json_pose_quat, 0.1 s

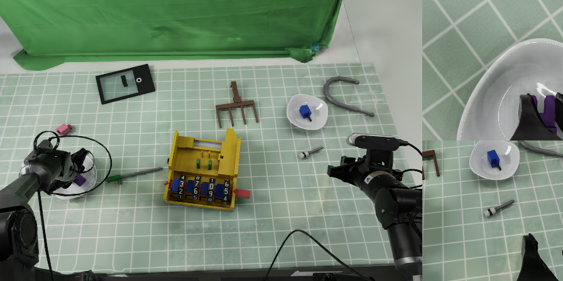R 263 -325 205, 64 -7 -76, -8 -100 3, 31. L 296 396 26, 21 25 -95, 82 -57 4, 25. Camera -1 -1 860, 44 0 -90, 0 -100 0
{"right": {"position": [0.263, -0.325, 0.205], "rotation": [0.027, 0.938, -0.032, 0.343], "gripper": 0.031}, "left": {"position": [0.296, 0.396, 0.026], "rotation": [0.060, -0.873, -0.459, -0.154], "gripper": 0.025}}

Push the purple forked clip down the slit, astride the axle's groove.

{"right": {"position": [0.262, -0.317, 0.206], "rotation": [0.027, 0.939, -0.010, 0.343], "gripper": 0.040}, "left": {"position": [0.295, 0.394, 0.034], "rotation": [0.059, -0.873, -0.459, -0.153], "gripper": 0.000}}
